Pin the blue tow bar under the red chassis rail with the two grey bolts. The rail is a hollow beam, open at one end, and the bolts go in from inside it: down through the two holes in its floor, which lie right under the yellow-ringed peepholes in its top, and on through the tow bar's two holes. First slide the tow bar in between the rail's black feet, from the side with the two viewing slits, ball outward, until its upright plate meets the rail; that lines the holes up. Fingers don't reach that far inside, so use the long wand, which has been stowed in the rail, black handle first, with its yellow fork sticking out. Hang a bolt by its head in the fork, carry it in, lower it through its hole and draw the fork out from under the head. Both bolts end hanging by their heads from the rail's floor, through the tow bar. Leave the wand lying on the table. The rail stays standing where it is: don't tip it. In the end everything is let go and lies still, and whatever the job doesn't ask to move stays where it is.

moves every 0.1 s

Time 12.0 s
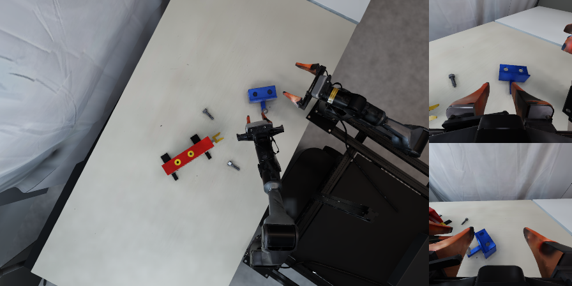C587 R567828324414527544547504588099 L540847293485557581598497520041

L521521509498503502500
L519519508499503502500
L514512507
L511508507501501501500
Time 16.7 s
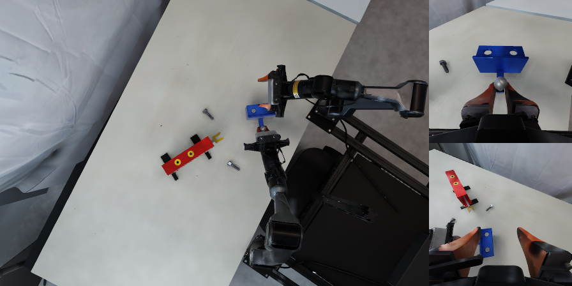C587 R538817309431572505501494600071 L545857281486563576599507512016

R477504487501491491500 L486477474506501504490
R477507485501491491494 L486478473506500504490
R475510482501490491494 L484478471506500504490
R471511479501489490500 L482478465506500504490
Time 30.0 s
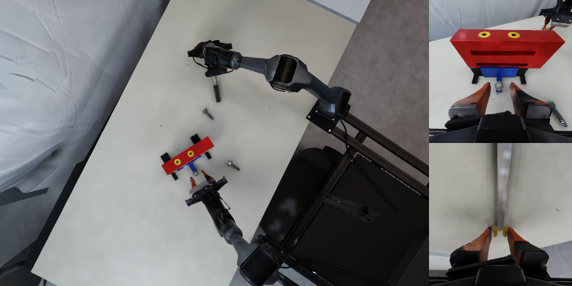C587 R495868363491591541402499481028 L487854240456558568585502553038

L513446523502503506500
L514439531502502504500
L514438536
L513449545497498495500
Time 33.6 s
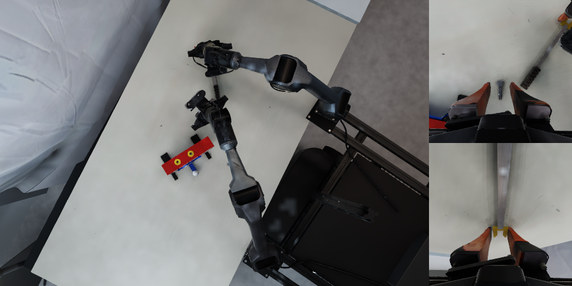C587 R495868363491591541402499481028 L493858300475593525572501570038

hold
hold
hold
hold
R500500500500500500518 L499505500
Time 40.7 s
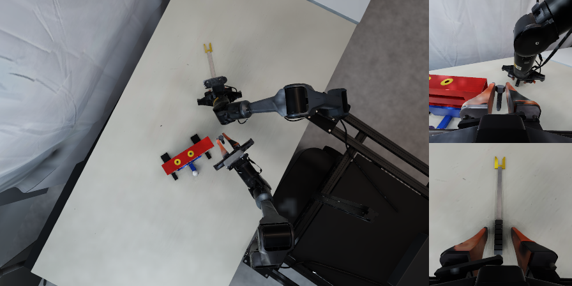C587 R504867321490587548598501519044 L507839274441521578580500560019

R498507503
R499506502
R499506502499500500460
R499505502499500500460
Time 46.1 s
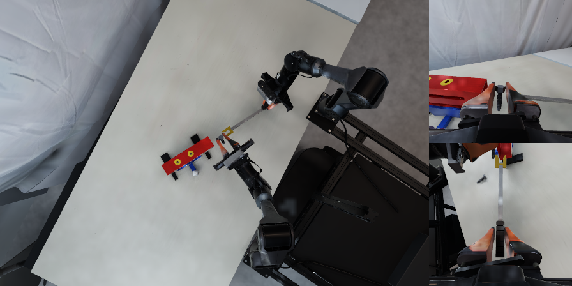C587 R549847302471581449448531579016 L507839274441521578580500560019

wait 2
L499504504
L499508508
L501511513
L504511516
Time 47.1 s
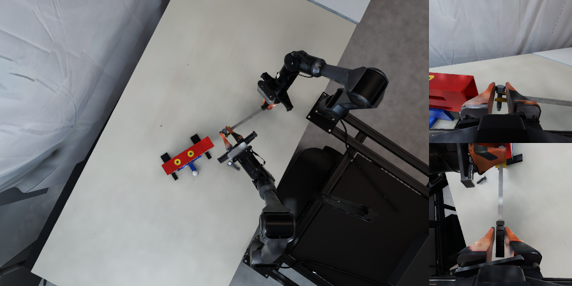C587 R549847303471581449448531579016 L510843280439521577579500562019

L510505504
L510504504499503500490
L509504504498503500490
L509504504498503499490
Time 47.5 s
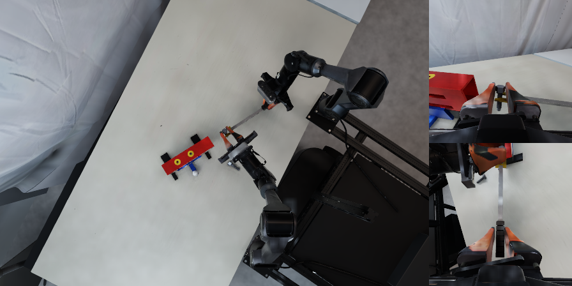C587 R549847303471581449448531579016 L510843280438520576578500563019

L509504504498503499519
L509504504498503499519
L508504504498503499513
L502503501
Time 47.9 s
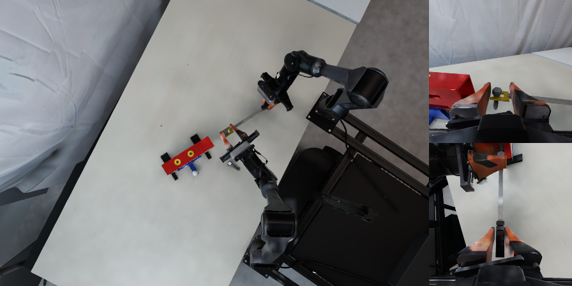C587 R549847303470581449448531579016 L512844281440521577579501561036

L502503500
L501502500
L505500495
L508497490
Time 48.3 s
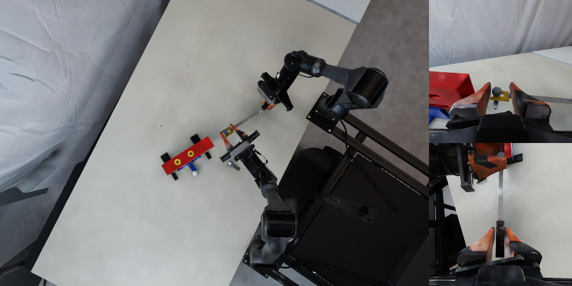C587 R549847303471581449447531579016 L513844281440522577579501561037

L515492481
L521488473
R498501502501503500490 L522487470500501497500
R496501505501505500490 L519486470500502493500
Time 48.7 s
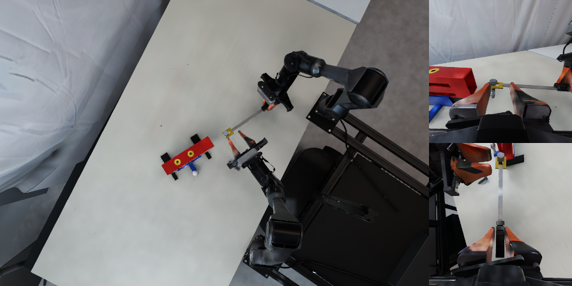C587 R548847302470580449448531580016 L521842274444525579582500557037

R497501502505502502490 L506491476500500490500
R500500497507498504490 L495497481500498489500
R497501494513498509490 L490504484499498484500
R497503491517499511490 L487507484498499480500
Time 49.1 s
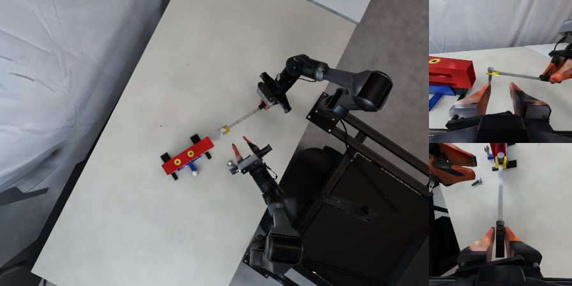C587 R546846302463583458448519583016 L523842270451535580583489555037

R496503492517499511490 L488508484497499477500
R496503494515500510490 L489509484496499476500
R491502491510499506490 L490510483494498477500
R486502487505499502490 L490511482492497477500
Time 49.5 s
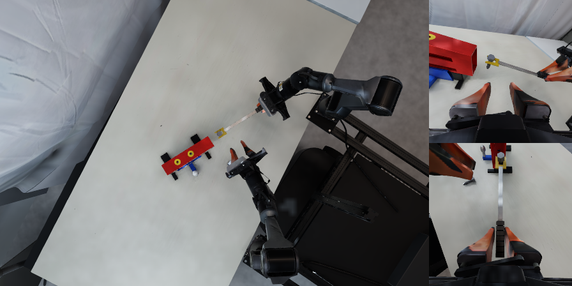C587 R543846300454584470448501585016 L522846266464553577578471556037

R487503488 L490512482490496479500
R488502492 L490510483489495479500
R493503496 L490508485487494482500
R497503498 L489507486485494484500
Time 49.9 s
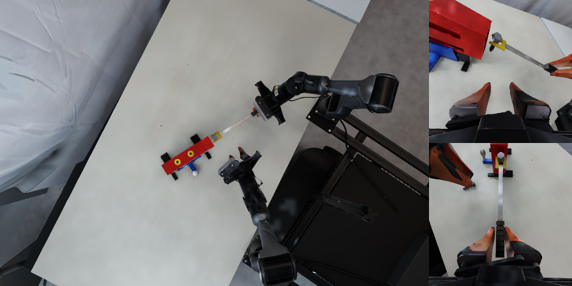C587 R539846297453583471448501586016 L521851260477572565569465564037

R500503499502498500490 L489507486483494487500
R501503500502497500490 L490508486481493489500
R501503500502497499490 L489510485479492493500
R502503500 L489512485478492496500
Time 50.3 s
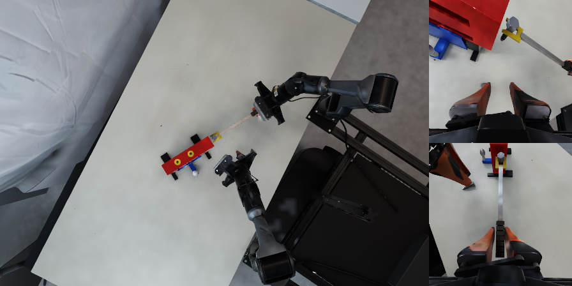C587 R539847297454584471448501586016 L520854255483588545562474574037

R501502500 L490508489485493498500
L492506491487494500500
L493506492487495501500
L494506493487495501500
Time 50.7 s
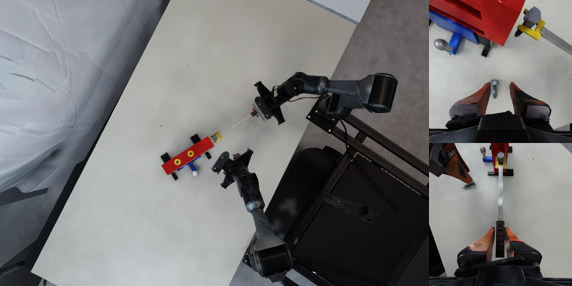C587 R539847297454584471447501585016 L518857252480594527559489580037

R498500498 L495505495489496501500
R495500496 L496504496492496501500
R493500495 L497503497493496501500
R493500496 L497503498495497501500
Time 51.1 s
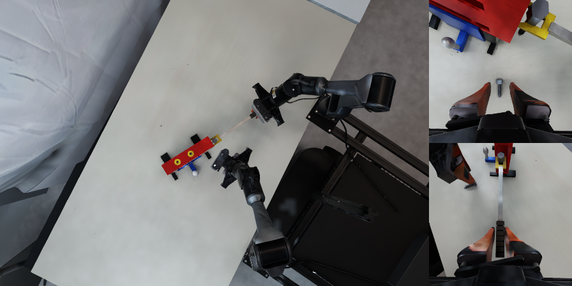C587 R538847295455585470445500584016 L517858250478596516557500582037

R495499499 L498501499497497500500
R496498500 L498501500
R496498500 L498500501
R496498499499502501490 L498500502
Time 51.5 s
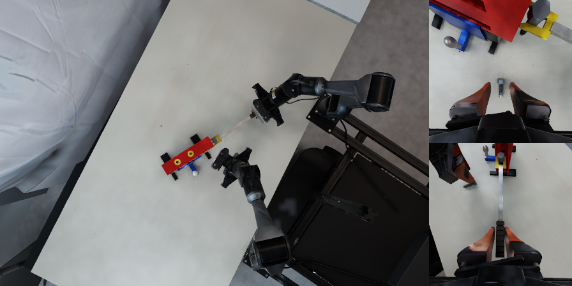C587 R538848295456585471445500583016 L517858250477596513557502582037

R496498499499502501490 L498500502
R496498499 L499500503
R496498500 L499500502
R497498500
R497498500
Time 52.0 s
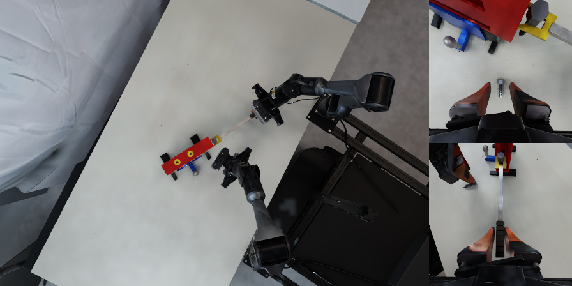C587 R538848295456585471445500583016 L517858250477596513556502583037

R497498500
R497498501
R498498501
R498498501
R498498501
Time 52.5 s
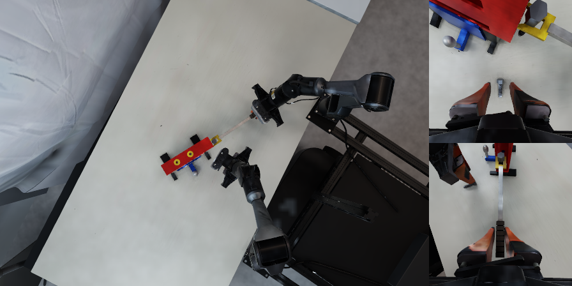C587 R538848295456585471445500584016 L517858250477596513556502583037

R498498501
R498498501
R498498501
R498499501
R498499501
R498499501
R499499501
R499499501
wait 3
R503502500
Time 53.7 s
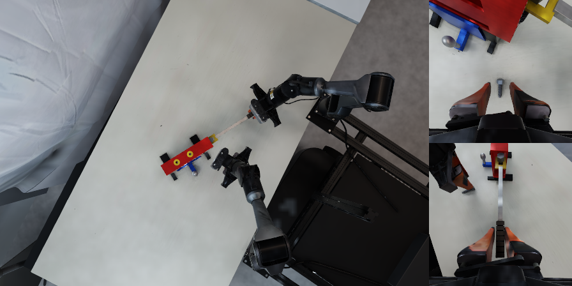C587 R535846295453583471447500585016 L517858250477596514556501583037

R508506500501498498490
R508506500501498498490
R508506500
R507506500501498498490 L499504500
R505506499500498498490 L499509501
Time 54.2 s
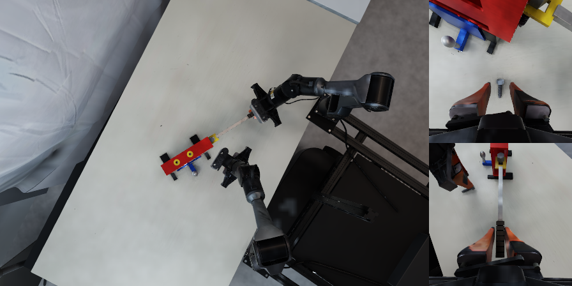C587 R536847295453584471448500585016 L517859250477596514556501583037

R503505498500498498490 L498519502
R501505497500497498490 L497527501
R501504496500498498490 L497528499
R501504497500498498490 L497525497
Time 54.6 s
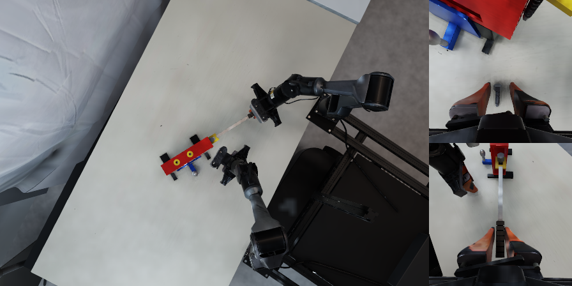C587 R536847295454584471448501585016 L516865252478596515555500584037

R501503497 L498515497
R501503497 L499508496
R501503496500497498490 L499503495
R501502497 L499503495
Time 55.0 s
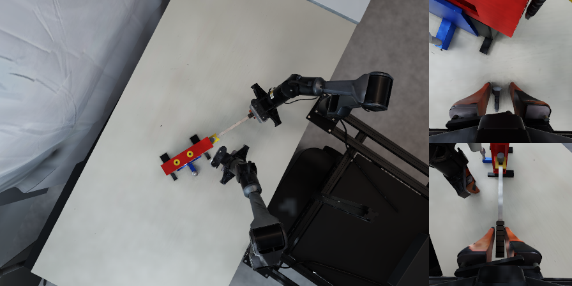C587 R537848295455584471447501585016 L516868253478596515555500584037

R500500498 L499503494499501501472
R500499498 L500503495499501501472
R500499498 L500502496499501501485
L501501496499500500491
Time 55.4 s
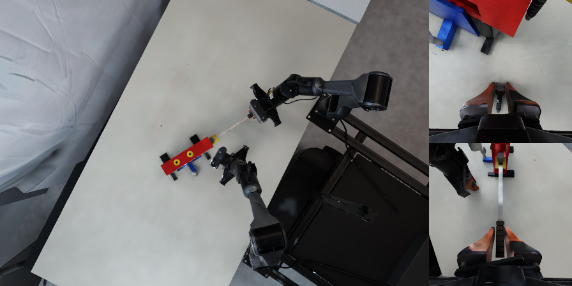C587 R536848295455585471446500584016 L516869252477596515555500584019

L501501497499500500491
L501501497499500500491
L501501497
L501501497
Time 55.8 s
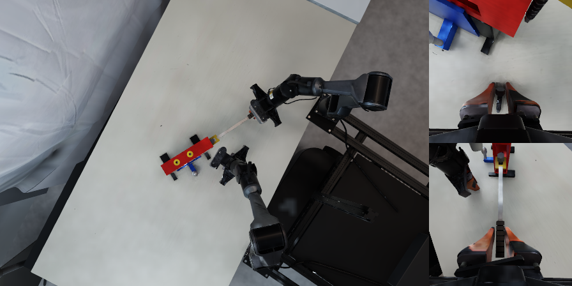C587 R536848295456585471446501584016 L516869252477596515555500583019

L499488496500500501490
L497474494
L488467489504502504490
L480464485508504507490
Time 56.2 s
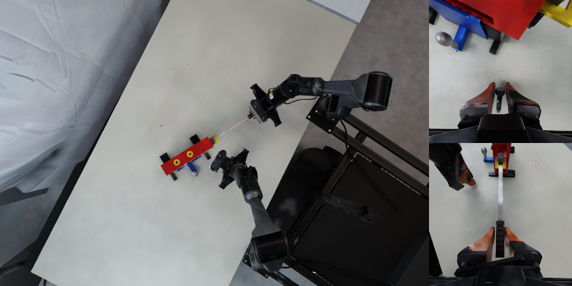C587 R536848295456585471446501584016 L514863248475596515556501583019

L477469484509503508490
L473473484511504510490
L470474484513505512490
L471477485513505512490
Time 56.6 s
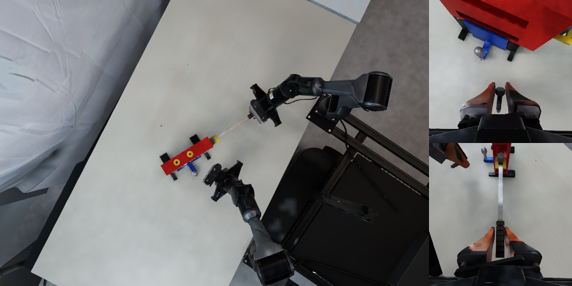C587 R536848295456585471446501584016 L506856239467591524558500581019

L469480484513506512490
L468482482514506513490
L471484485513506512490
L473487487512506511490
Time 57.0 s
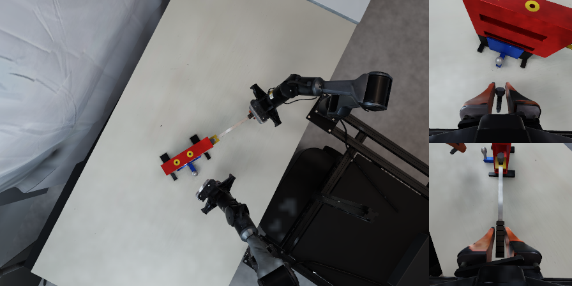C587 R536848295456585471446501584016 L496854230458583536563498578019

L475489490512505510490
L477491492511504509490
L481491494510504509490
L485491498508503508490
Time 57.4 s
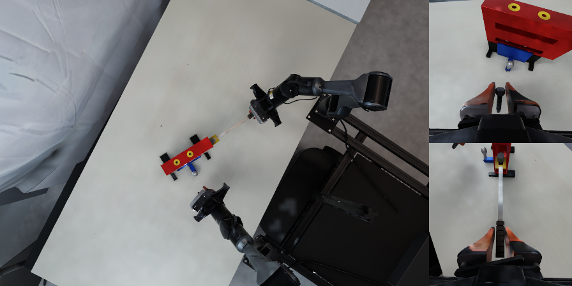C587 R536848295456585471446501584016 L491854225455578544567496574019

L486491500507502508490
L486492500507501507490
L487493500507500506490
L488494500506501505490
